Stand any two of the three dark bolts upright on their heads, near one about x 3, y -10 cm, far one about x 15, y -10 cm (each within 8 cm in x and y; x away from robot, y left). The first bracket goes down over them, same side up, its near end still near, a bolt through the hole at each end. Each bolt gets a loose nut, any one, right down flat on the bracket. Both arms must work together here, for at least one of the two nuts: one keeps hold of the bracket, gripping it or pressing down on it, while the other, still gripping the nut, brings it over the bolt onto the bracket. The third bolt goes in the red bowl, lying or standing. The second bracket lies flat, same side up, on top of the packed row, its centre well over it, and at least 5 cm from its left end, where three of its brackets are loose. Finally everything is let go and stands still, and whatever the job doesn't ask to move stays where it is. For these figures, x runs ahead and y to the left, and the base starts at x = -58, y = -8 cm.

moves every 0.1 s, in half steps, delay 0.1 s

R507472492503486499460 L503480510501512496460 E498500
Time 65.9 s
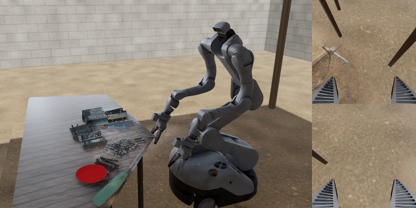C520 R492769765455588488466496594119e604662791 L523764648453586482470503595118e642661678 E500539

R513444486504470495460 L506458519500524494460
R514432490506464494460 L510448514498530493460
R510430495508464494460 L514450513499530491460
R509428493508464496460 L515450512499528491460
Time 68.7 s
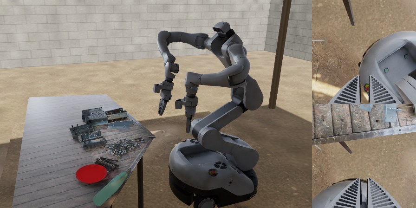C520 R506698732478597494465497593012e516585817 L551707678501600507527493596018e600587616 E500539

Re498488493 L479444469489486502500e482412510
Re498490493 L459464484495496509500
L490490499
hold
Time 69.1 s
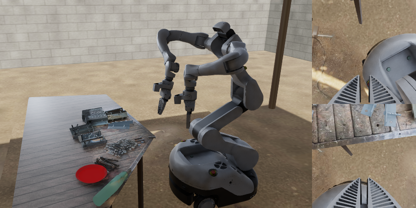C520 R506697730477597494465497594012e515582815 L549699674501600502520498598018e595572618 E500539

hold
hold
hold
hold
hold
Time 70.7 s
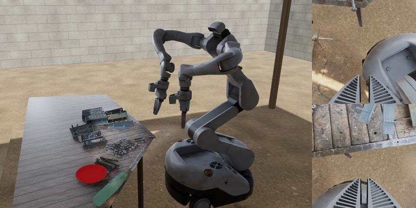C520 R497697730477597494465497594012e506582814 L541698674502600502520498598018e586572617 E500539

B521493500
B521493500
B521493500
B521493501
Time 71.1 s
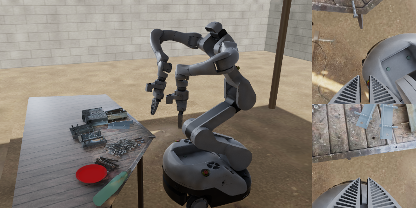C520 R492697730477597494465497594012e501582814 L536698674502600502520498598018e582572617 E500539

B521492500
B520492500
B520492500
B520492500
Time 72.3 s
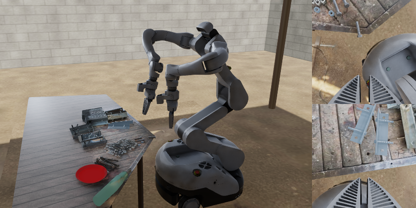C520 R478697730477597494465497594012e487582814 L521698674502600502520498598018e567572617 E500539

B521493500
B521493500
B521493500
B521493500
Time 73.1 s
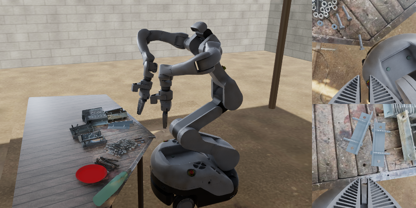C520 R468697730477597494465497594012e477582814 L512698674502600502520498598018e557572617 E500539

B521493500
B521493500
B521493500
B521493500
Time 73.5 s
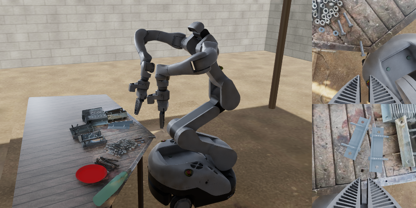C520 R463697730477597494465497594012e472582814 L507698674502600502520498598018e552572617 E500539

B521492500
B520492500
B520492500
B520492500
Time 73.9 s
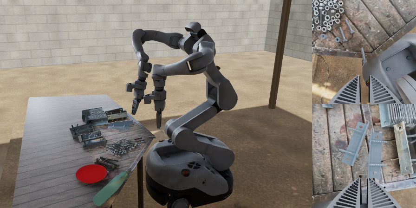C520 R458697730477597494465497594012e467582814 L502698674502600502520498598018e548572617 E500539

B521493500
B521493500
B521493500
B521493500
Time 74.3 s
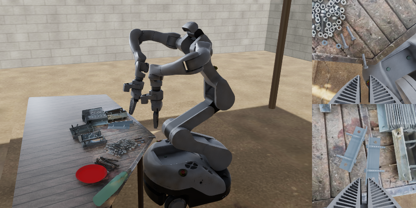C520 R454697730477597494465497594012e463582814 L497698674502600502520498598018e543572617 E500539

B521492500
B520492500
B520492500
B520492500
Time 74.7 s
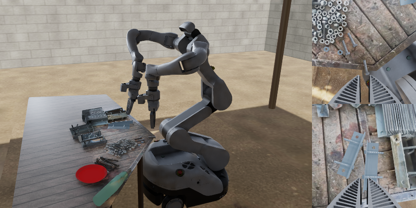C520 R449697730477597494465497594012e458582814 L492698674502600502520498598018e538572617 E500539

B516494500
B511496500
B507497500
hold
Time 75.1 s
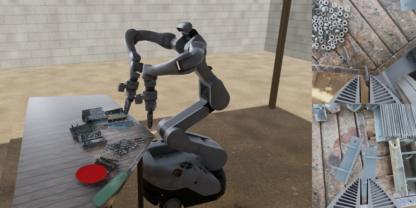C520 R445697730477597494465497594012e454582814 L488698674502600502520498598018e534572617 E500539

hold
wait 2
L502504507e495498502
L505512521503496499500e482490509
L505518535505492498500e467478516
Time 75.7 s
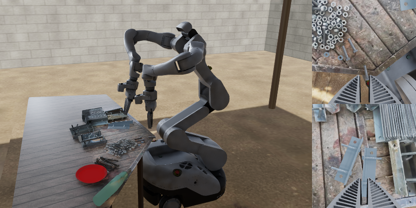C520 R444697730477597494465497594012e453582814 L490699675503600503519497598018e532571618 E500539

L498522535504490499500e457468525
L495526526502488501500e453458532
L487526506497486503500e453452537
L478524484494484506500e459448539
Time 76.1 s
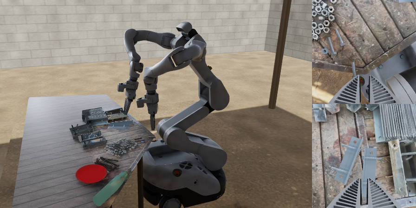C520 R444697730477597494465497594012e453582814 L493706681506600506511493599018e525565623 E500539

L474520470493486508500e468450536
L471510462495488509500e479456529
L474504470495492507500e489470519
L477498486495498507500e495486509
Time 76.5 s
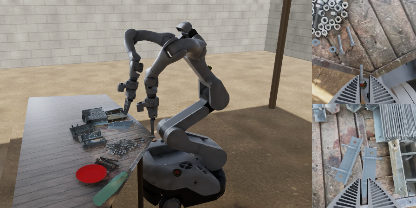C520 R444697730477597494465497594012e453582814 L491710676503600503501497600018e519558629 E500539

L489498496
L496500499
L497500497
L497500497
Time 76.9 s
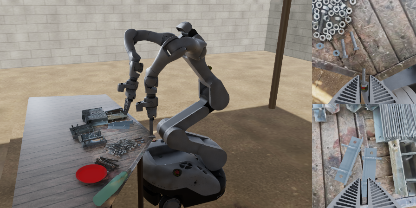C520 R444697730477597494465497594012e453582814 L490710675501600502501498600018e518556630 E500539

L495500496
L497500497
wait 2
R499512496501502498500e495492483
R492538487501510498500e486476449
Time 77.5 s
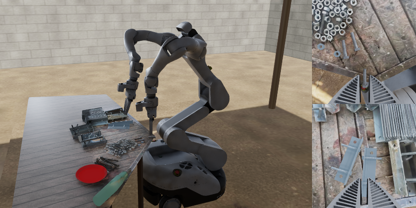C520 R445698730477597494465497594012e453581813 L489710675501600502501498600018e518556630 E500539

R469548481501514503500e484462424
R456532480500510506500e490464433
R470510488500504506500e497480467
R489498496
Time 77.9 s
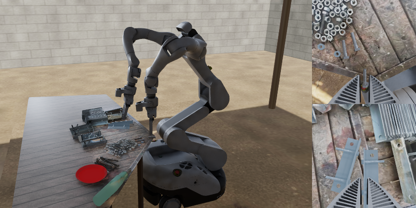C520 R440706728477597496473497596012e451576803 L489710675501600502501498600018e518556630 E500539

hold
hold
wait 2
R499506502 L499506502
R500512500 L497510501
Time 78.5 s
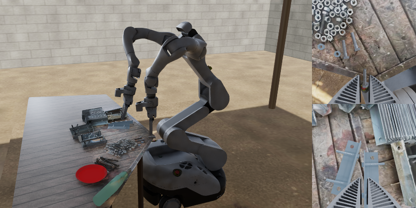C520 R439705727476597496473497596012e451576801 L489710675501600502501498600018e518556630 E500539

R500516500 L497512501
R500516500 L497512501
R498514499 L499510502
R499512497 L499510504
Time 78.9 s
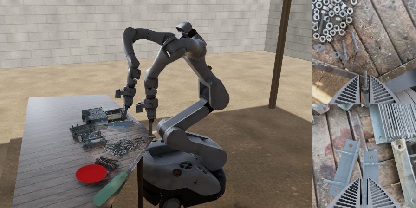C520 R439708728476597497473496596012e451577801 L489712674501600501501499600018e517557630 E500539

R499510497 L499510504e488498511
R498510499 L497508503e488496511
R498508499 L496506501
R499508497 L497506501
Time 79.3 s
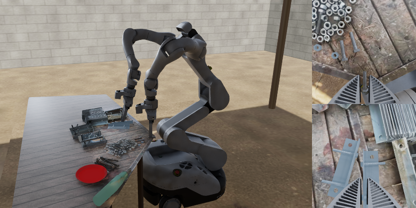C520 R439709728476597497473496596012e450578800 L489714675501600502501498600018e516558631 E500539

R499508497 L501506503
R499508497 L501506503
R499508497 L499506502
R499506497 L499506502
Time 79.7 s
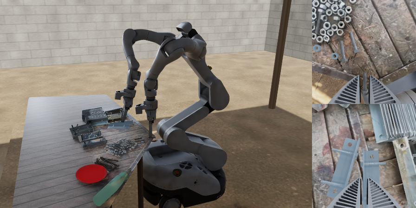C520 R439711728476597497473496596012e450579800 L489715675501600502501498600018e515558632 E500539

R498506499 L499506502
R498508499 L499506502
R499508497 L499506502
R499506497 L499506502
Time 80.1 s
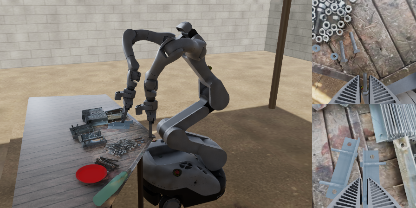C520 R439712728476597497473496596012e450580800 L488715675501600501501499600018e515559632 E500539

R499506497 L497506501
R499508497 L497506501
R501506498 L499504504
R501504498 L499502504
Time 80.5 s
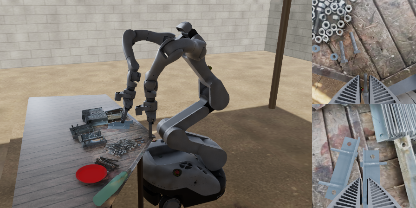C520 R439712728476597497473496596012e450580800 L488716674501600501501499600018e514559632 E500539

hold
hold
hold
hold
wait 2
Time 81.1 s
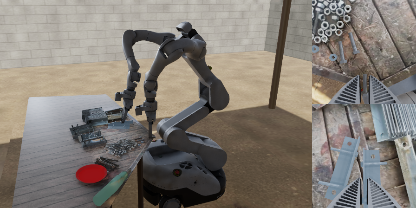C520 R439713728476597497473497596012e450580800 L488717675501600502501498600018e514560632 E500539

hold
R498500499500500500495 L502500501501500498495
R498500499500500500495 L502500501501500498495
R500500500501500498495 L504500501501500498495
R502500501501500498495 L504500501500500500495
L502500501500500500495
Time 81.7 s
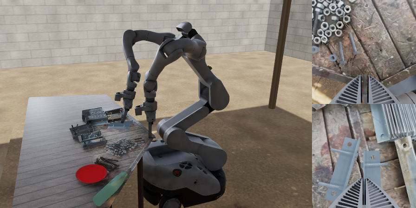C520 R439713727476597497473497596003e450580800 L488717675501600502501498600010e514560632 E500539

L501500498500500500495
L499500497500500500495
R502500501500500500507 L499500497500500500495
L501500498500500500495
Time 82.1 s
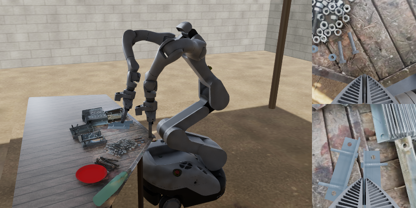C520 R439713727476597497473497596002e450580799 L488717675501600502501498600005e514560632 E500539

L501500498500500500507
hold
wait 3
R502470501500500500490 L500460500500500500490
R500440500 L500420500
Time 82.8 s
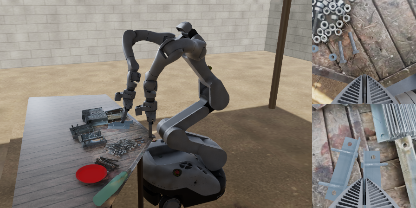C520 R439712728476597497473496596003e450579800 L488715675501600502501498600005e515558632 E500539

R495422496 L495400502
R494420494 L494398500
R495450496 L494438500
R493478495 L493478502e508480507
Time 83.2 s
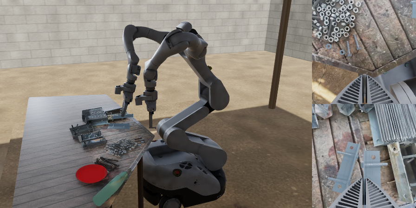C520 R439700728476597497473496596003e451572803 L489698675502600502501498600005e523547631 E500539

R499494497 L499496504e497492508
R499496497 L499498504
R499496497
R499496497
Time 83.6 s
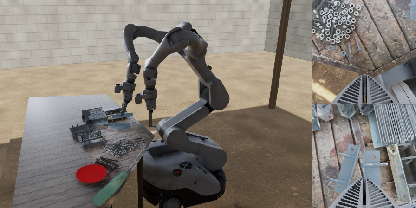C520 R439698728476597497473496596003e451571803 L488697674501600502501498600005e523545631 E500539

R499496497
hold
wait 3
R473492503497498501498e503494516
R419470520495496502498e512480544
